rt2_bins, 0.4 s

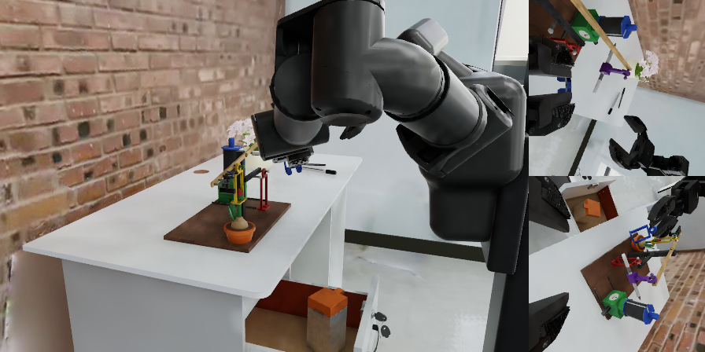R 320 -279 191, 40 68 -61, 87 -50 0, 82. L 353 -26 193, 29 -89 -35, -90 -38 23, 22. Camera 55 958 423, 34 -90 -27, -94 -35 0

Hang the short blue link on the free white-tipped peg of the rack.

0 128 128 128 128 128 128 1 139 126 119 152 160 188 255
